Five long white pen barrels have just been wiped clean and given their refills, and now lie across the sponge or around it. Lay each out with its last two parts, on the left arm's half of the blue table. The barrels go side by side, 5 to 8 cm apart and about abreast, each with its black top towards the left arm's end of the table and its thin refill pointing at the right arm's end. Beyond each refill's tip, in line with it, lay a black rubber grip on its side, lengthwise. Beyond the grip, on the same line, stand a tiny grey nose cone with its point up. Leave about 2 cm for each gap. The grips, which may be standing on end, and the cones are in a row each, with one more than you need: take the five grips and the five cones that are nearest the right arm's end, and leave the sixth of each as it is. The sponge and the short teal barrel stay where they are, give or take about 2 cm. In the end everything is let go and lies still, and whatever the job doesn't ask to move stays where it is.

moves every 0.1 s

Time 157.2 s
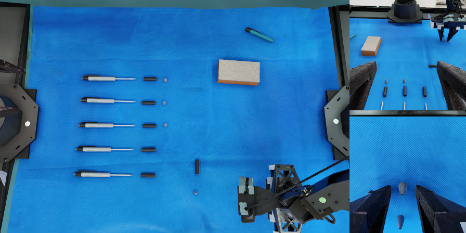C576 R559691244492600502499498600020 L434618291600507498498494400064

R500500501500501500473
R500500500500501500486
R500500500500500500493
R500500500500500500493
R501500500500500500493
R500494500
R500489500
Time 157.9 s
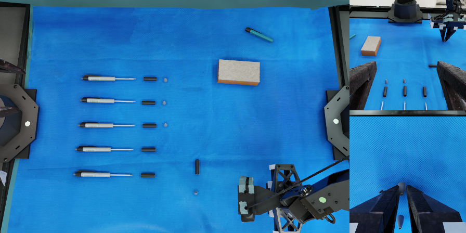C576 R560691244492600503500497600007 L434618291600507498498494400064

R500483500
R498477498
R496480496
R496484495
R496489495
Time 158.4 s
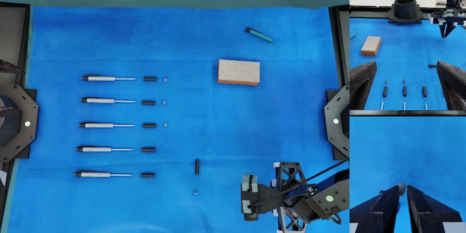C576 R561686245493600504501496600007 L434618291600507498498494400064

R495491495
R495492496
R496493495
R496493496
R495493496
R497494497
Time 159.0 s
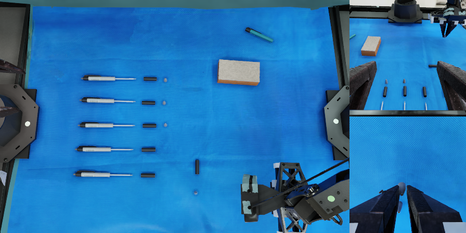C576 R560685244492600503500497600007 L434618291600507498498494400064

R498496498
R499498499
hold
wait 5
R493494503
R487488506
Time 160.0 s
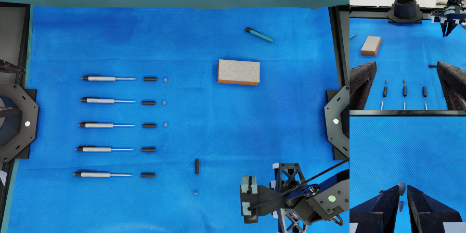C576 R558683244492600502499498600007 L434618291600507498498494400064

R467486516
R450486524
R437492532
R431497535
R430502535
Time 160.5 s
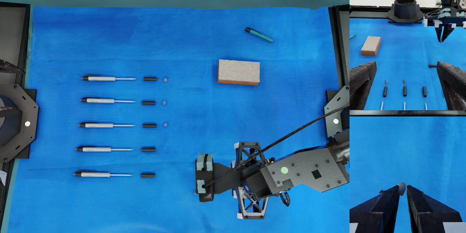C576 R534677256491600502499498600007 L434618291600507498498494400064

R429504535
R430509534
R430512533
R436517530
R443521527
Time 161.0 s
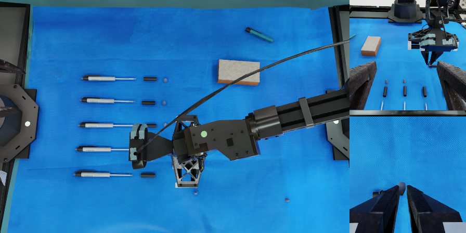C576 R504682271492600502499498600007 L434618291600507498498494400064

R460523519
R475523511
R488518504
R495515499
R497508499
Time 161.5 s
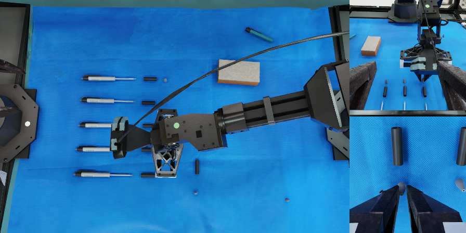C576 R496690275492600502500498600007 L434618291600507498498494400064

R498504499
hold
hold
R500500500500500501520
R499499499500500501520
R501500500500500500515
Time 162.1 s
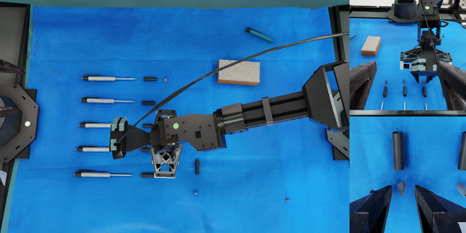C576 R495691275491600502500498600025 L434618291600507498498494400064

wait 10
R499498499
hold
R499498500
hold
hold
hold
R499489499
R499479500
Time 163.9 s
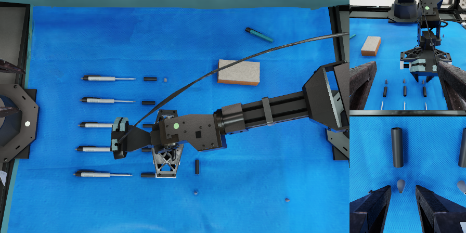C576 R496690275493600502500498600026 L434618291600507498498494400064

R511468494
R521461489
R543467479
R559478472
R568486468
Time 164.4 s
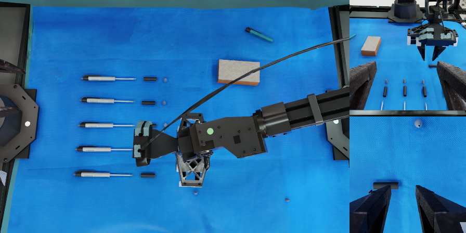C576 R509678270492600501501499600026 L434618291600507498498494400064

R570491469
R571496471
R571500472
R571503472
R571505471
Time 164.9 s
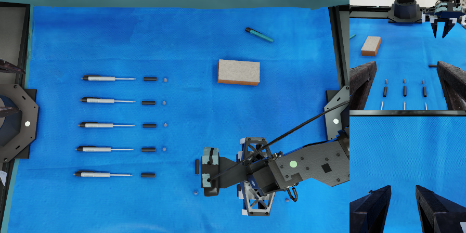C576 R539674256491600501501499600026 L434618291600507498498494400064

R568508473
R566511475
R555514481
R547516484502498498500
R531517491
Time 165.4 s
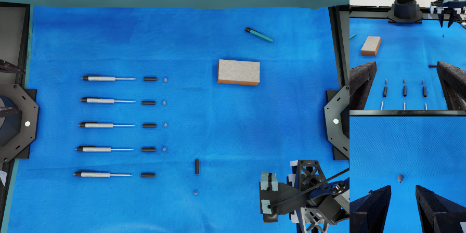C576 R567677244491600501500499600026 L434618291600507498498494400064

R520517495
R510514500
R505510501
R503508502
R503508502
R502508502
R503508502
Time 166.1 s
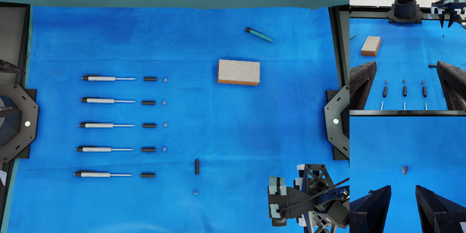C576 R570679242491600501500499600026 L434618291600507498498494400064

R503507502
R501505501
R501503501
hold
hold
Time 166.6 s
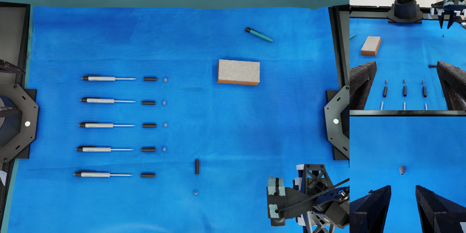C576 R570680243492600502500498600026 L434618291600507498498494400064

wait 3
R500508500
R500516500
R500520500
R499522501
R499518500
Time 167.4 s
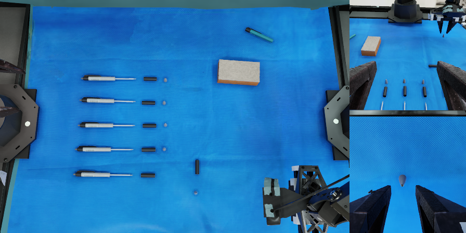C576 R570687243492600502500498600026 L434618291600507498498494400064

R500513501
R499509501
R499506501
R500504501
hold
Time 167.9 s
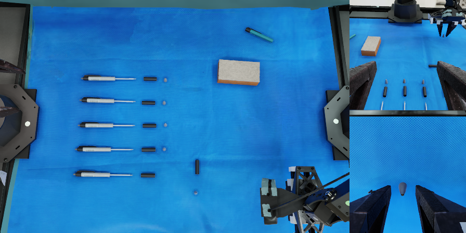C576 R570691243492600502500498600026 L434618291600507498498494400064

hold
hold
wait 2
R500499501499500500474
R500499501499500500474
R500499501500500500486
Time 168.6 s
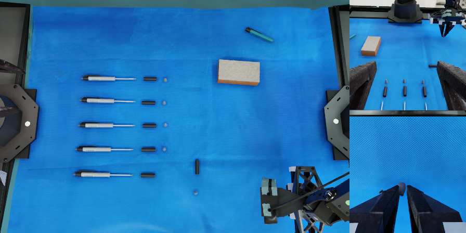C576 R571691243492600502500498600007 L434618291600507498498494400064

R500499501500500500493
R500499500500500500493
R499499500500500500493
R500494500
R499488500
R498483499
R497480498
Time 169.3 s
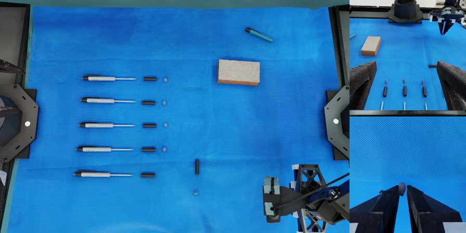C576 R572688244493600503500497600007 L434618291600507498498494400064

R496483496
R495486495
R495491495
R495494495
R495495496
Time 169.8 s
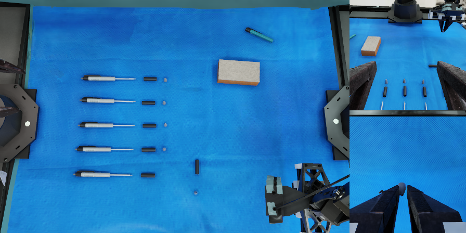C576 R572685244493600503500497600007 L434618291600507498498494400064

R495495495
R494495496
R495495495
R496496497
R497498498
R498499499
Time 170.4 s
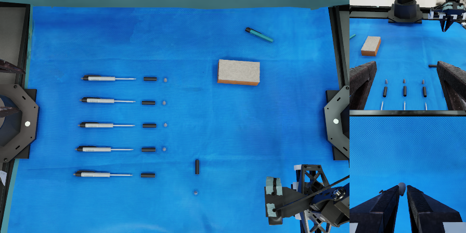C576 R571684243492600502500498600007 L434618291600507498498494400064

hold
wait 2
R494495501
R488490502
R469487507
R452486510
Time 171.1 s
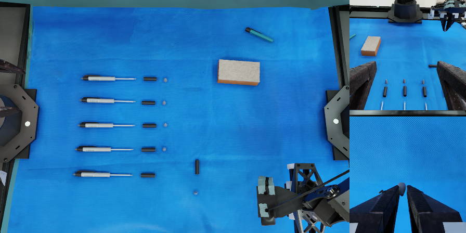C576 R563680244492600501499498600007 L434618291600507498498494400064

R438491514
R432496515
R429499515
R428501515
R428504515
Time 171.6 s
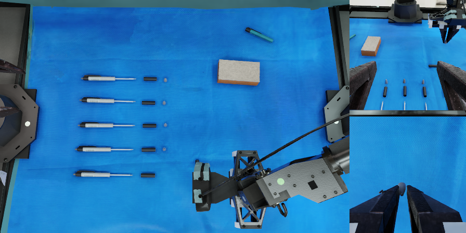C576 R533678250492600502499498600007 L434618291600507498498494400064

R428505514
R428508514
R430511514
R438515512500500501493
R446517511
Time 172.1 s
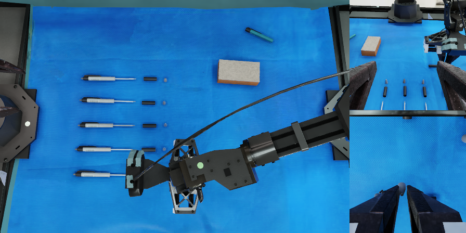C576 R505682257492600502499498600007 L434618291600507498498494400064

R464518506
R478518503
R490515499
R495510498
R497504497
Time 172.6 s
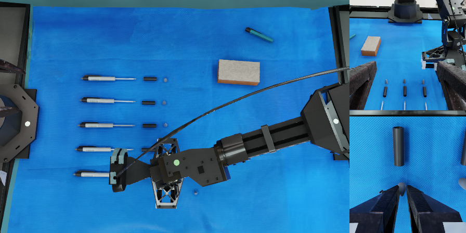C576 R496691259492600502499498600007 L434618291600507498498494400064

R497500497
R499498498
R499498499
R499498499500500501520
R499498499500500501520
R499498498499500501515
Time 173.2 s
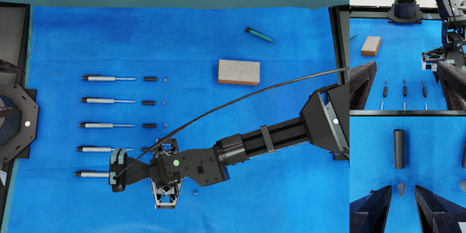C576 R495691259492600502499498600025 L434618291600507498498494400064

R500498499
hold
R501498499
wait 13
R499498501
hold
hold
hold
hold
R499491500
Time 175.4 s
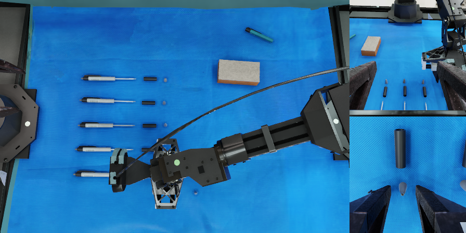C576 R495691258491600501499499600026 L434618291600507498498494400064

R499483500
R508468501500500502500
R514456503500500505500
R532456507500500509500
R546463509500500512500
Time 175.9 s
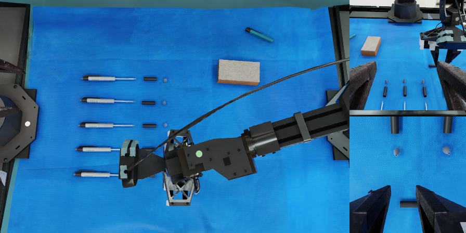C576 R503675261484599502500498600026 L434618291600507498498494400064

R556470509500500514500
R560476509501500514500
R557484509501500513500
R554490509500499512500
R546497508500499510500
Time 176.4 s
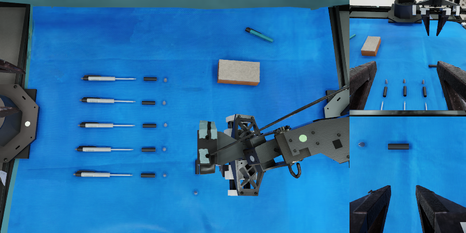C576 R527663266463593502501498600026 L434618291600507498498494400064

R539501506501499508500
R526507503501500505500
R518510501
R508511499
R504511499
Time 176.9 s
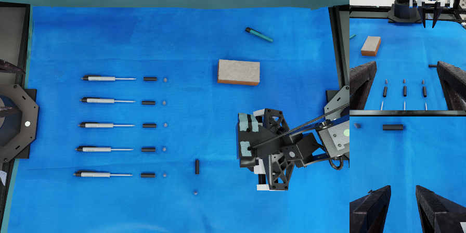C576 R537662268455589502501498600026 L434618291600507498498494400064

R501510498
R500510498
R501510498
R501510498
R500509498
R500507499
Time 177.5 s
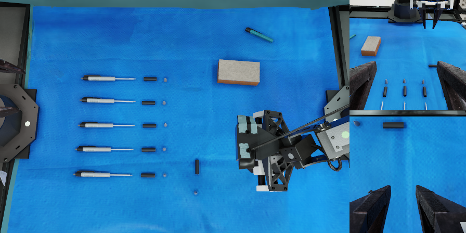C576 R537663267456590502501498600026 L434618291600507498498494400064

R500504499
R500502500
hold
hold
hold
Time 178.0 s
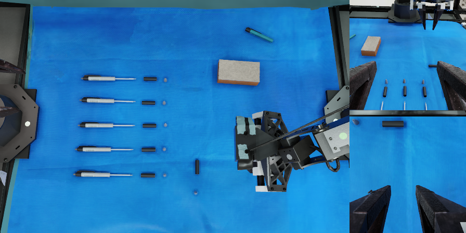C576 R537664267457590502501498600026 L434618291600507498498494400064

hold
hold
hold
hold
hold
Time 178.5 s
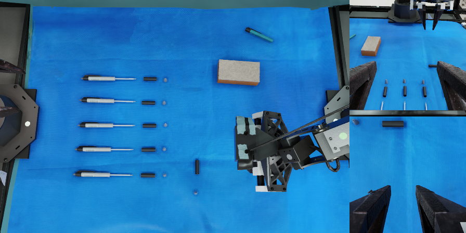C576 R537664267457590502501498600026 L434618291600507498498494400064

hold
hold
hold
hold
hold
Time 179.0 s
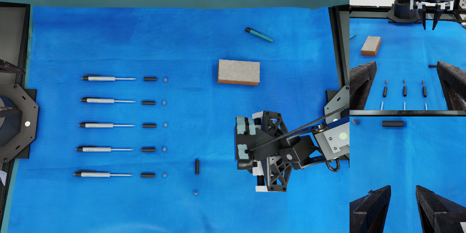C576 R537664267457590502501498600026 L434618291600507498498494400064

done
